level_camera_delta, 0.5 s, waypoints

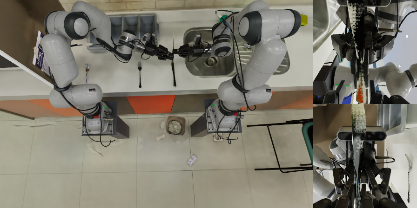R 104 1054 637, -100 0 -2, 0 100 0, 14. L 86 1058 603, 93 1 -36, 1 -100 1, 41. Camera 1241, -1 96 26, 100 1 0

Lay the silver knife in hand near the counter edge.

R500501503500501500486 L501498503500499499500
